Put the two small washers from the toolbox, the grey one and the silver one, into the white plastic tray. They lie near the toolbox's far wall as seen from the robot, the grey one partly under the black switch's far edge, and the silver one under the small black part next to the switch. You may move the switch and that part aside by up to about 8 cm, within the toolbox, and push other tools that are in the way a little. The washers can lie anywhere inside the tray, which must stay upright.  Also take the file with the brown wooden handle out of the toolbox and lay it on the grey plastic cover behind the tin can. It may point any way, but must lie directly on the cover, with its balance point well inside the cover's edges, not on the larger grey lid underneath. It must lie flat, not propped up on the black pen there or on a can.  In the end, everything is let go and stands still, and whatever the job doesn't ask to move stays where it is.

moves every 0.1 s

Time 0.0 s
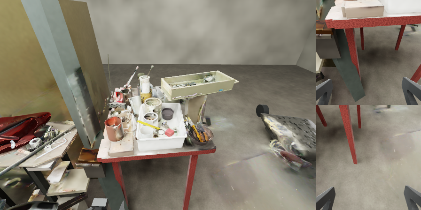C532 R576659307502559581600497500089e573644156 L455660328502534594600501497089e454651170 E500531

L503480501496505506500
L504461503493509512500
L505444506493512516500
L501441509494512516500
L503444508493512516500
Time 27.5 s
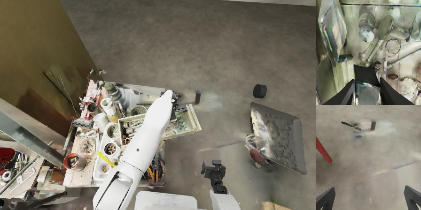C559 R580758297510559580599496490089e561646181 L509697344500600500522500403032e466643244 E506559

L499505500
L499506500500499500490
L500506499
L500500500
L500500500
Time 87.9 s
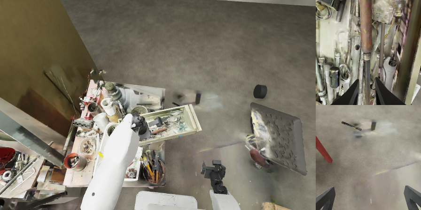C559 R580758297510559580599496490089e561646181 L481694322518598513533507406021e443647211 E506559

L503507502
L502503502
L502500501e508500498
Le507499498
L503500500
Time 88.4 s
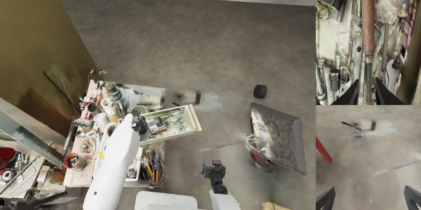C559 R580758297510559580599496490089e561646181 L482695323518597513533507406021e445648211 E506559

L502500499
hold
hold
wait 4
L501502499
L502505499501499500500
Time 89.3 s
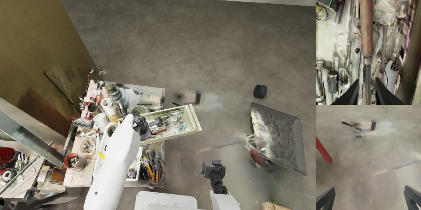C559 R580758297510559580599496490089e561646181 L482696323518597513533507406021e445648211 E506559

L502505500
L502505499
L502506499
L501506500e510499497
L501506500e511499497
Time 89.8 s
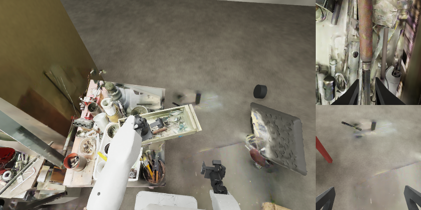C559 R580758297510559580599496490089e561646181 L483699323518597514533507406021e448648210 E506559

L503505500
L502505501
L501505501
L500505501
L501504501
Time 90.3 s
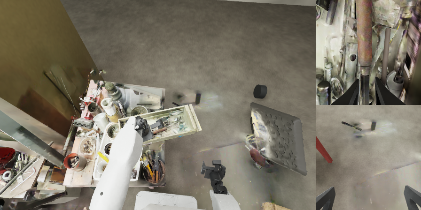C559 R580758297510559580599496490089e561646181 L483702323518597514533507406021e450648210 E506559

L501503501
L501503501
L501503501
L501504501
L501504501e507499499
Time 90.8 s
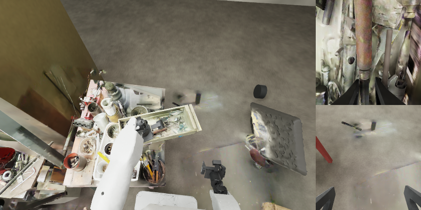C559 R580758297510559580599496490089e561646181 L484704323518597514533508406020e451648210 E506559

L500500500
L500500500
hold
hold
hold
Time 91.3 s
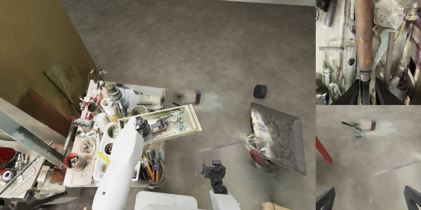C559 R580758297510559580599496490089e561646181 L484704323518597514534507406020e452648210 E506559

hold
L499498501
L499497501
L499497501
L499497501
L499497501500500500480
L500497501500500500480
L500497502501500501489
L500498502501500500490
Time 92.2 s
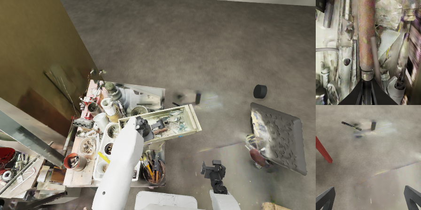C559 R580758297510559580599496490089e561646181 L484704323519597513533507406011e452648210 E506559

L499498502501500500490
L500498502
L500493501
L500487501
L500482500
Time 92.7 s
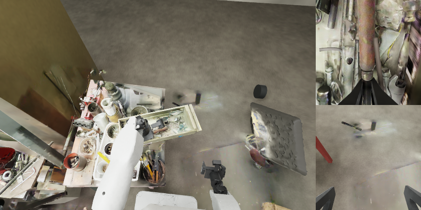C559 R580758297510559580599496490089e561646181 L484702324518597514533507406011e452648210 E506559

L500481500
L501479500
L501477500
L501483501
L500491502
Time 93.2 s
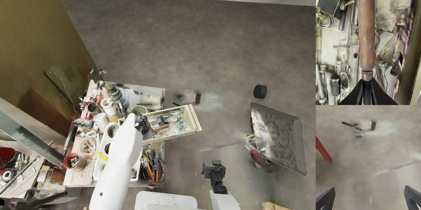C559 R580758297510559580599496490089e561646181 L484694324518597515533508406011e450648210 E506559

L500497500
L500497499
L500497500
L500497500
L501498500
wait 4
L501476502
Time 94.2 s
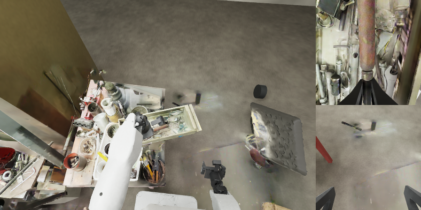C559 R580758297510559580599496490089e561646181 L484693323519597513533507406011e450648212 E506559

L502453503
L500455520502503500490
L496471535502505500490
L494484537501506500490
L494490537501507500490
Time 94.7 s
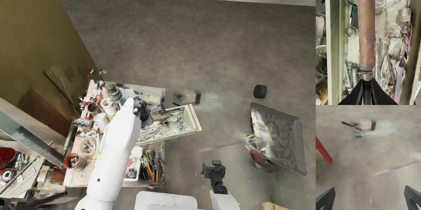C559 R580758297510559580599496490089e561646181 L485679333520597513527507404011e447647224 E506559

L493496539501507500490e485492541
L493499540500507500490e482490543
L491498528500505501490
L491497529501504501490
L495499531500506499490
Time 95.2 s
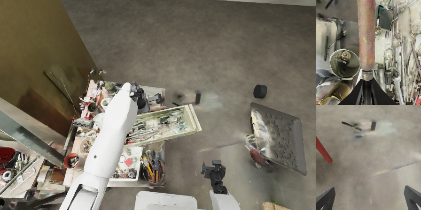C559 R580758297510559580599496490089e561646181 L481679348521597510517506402011e441644240 E506559

L495501538500507499490e487486539
L497496528501504499490e484487529
L492495529501504501490
L487499534501505501490
L493501539500507500490
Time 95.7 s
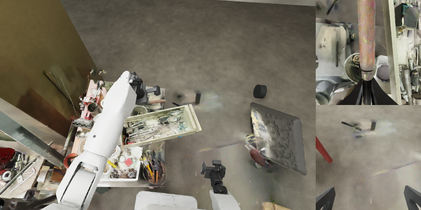C559 R580758297510559580599496490089e561646181 L480680363523597507507506400011e439639255 E506559

L498495527501504499490e492485527
L498496528501504499490e491484528
L493501531500506500490
L487505540500507501490
L494497529501504500490
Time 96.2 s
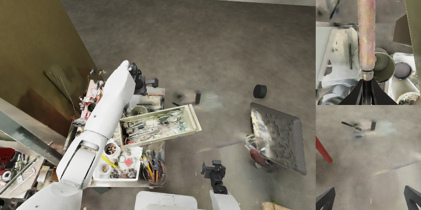C559 R580758297510559580599496490089e561646181 L477680377524597505497506400011e439632269 E506559

L498500527501504499490
L498511528500506498490e504481528
L496520531499506499490e509476533
L496506523500503499490
L496507523
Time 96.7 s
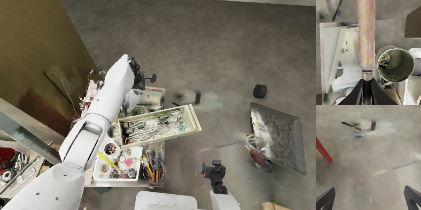C559 R580758297510559580599496490089e561646181 L475685389525597504490506401011e442623282 E506559

L499520522
L498530523
L503517514
L504515513
L502521514
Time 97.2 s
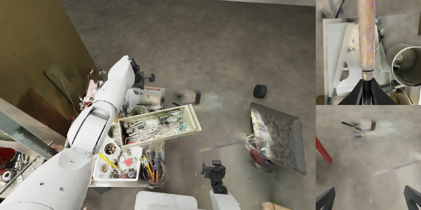C559 R580758297510559580599496490089e561646181 L473697398525597504490507401011e450615292 E506559

L501519509
L504512507
L505511509
L504507505
L503508503
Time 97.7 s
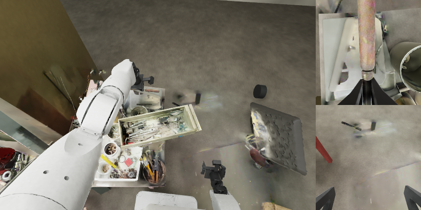C559 R580758297510559580599496490089e561646180 L472704401525597503490506401011e459603302 E506559

L504510509e509503510
L501524509503500500490e509512510
R500507496 L501523508499501500490e506519508
R500506496 L504526508502500499490
R501502498 L502523505499500499490
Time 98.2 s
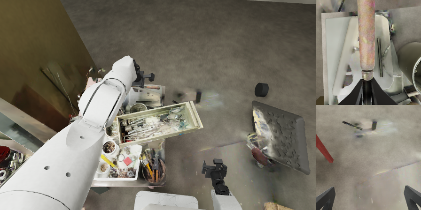C560 R582753298509559580600497491089e565648174 L475706404525597506492509401011e465601306 E506559

R502497503 L500516505498501499490
R501497502 L501509503
R500497501 L501518508503500500490
R499495500 L501517507500500499490
R500495499 L500527504501500500490
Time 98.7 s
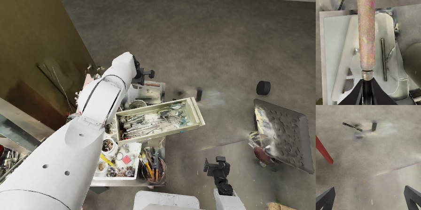C560 R583743299509558581600497491089e566647168 L475702406525597505491508401011e465600307 E506559

L500523505498501500490
L500523506500500500490
L500516505498500499490
R499497501 L500522506
R500497500 L500526505
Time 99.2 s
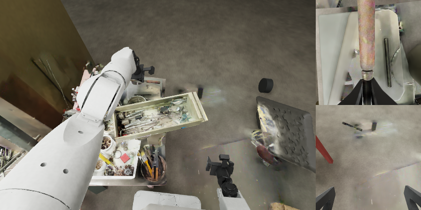C559 R579727303509558581600497491089e561640166 L471692413525597504490507401011e461593313 E506559

R500497499 L499529504
R500497499 L499522502
R500497500 L499518502
R499497500 L499515503
R500495500 L499514503
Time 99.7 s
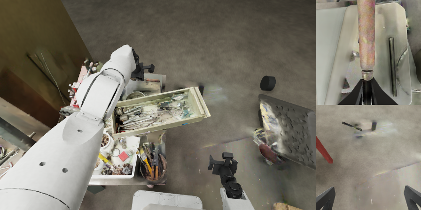C559 R581720301509558581600497491089e564641160 L473693412525597504490507401011e463595311 E506559

R500496500 L499514501
R500497500 L500512500
R500497500 L500511500
R500496500 L500511500
R500498500 L500511501
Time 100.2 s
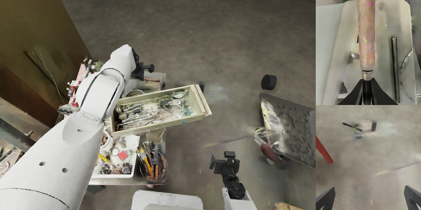C560 R582714297509558581600497491089e565639154 L474692408525597504490507401011e464594308 E506559

L500507501
L500504501
hold
R500498500
hold
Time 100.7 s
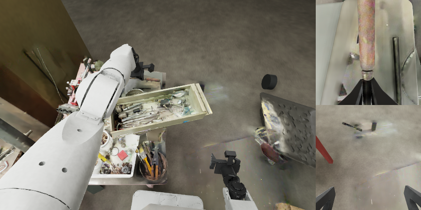C559 R579714297510558581599497490089e561641153 L472693409525597504489507401011e461596308 E506559

hold
hold
L500502499
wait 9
L500504500
L500507500
L500510500
R500502500 L500512500
R500503500 L500512500
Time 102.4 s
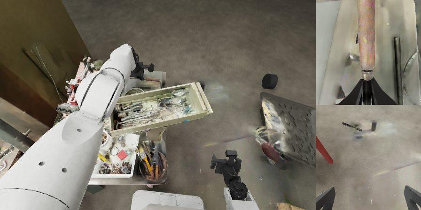C559 R579712297510558581599497490089e561640152 L472693409526597504490507401011e461596308 E506559

R500502500 L500511500
L500511500
L499511500
L500512500
L500511500
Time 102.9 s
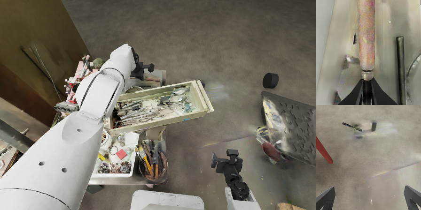C559 R582706299509558581600497491089e564638153 L474691411526597504490506401011e464593310 E506559

L499511500
L499512500
Re500505499 L500511501
L499511500501500500490
L500500500500500500490
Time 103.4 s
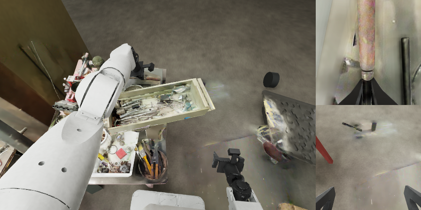C559 R586703299510558581599497490089e567637153 L479691413526596504490507401011e467594312 E506559

L500500500
R500498500
R499498500
R500499501
L500502499
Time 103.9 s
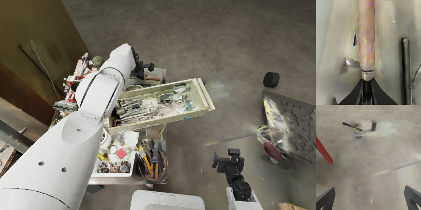C559 R586703299510558581599497490089e567637153 L479691413527596504490507401011e467594312 E506559

hold
L500502500500500500520
L500502500500500500520
L500502500500500500518
hold
hold
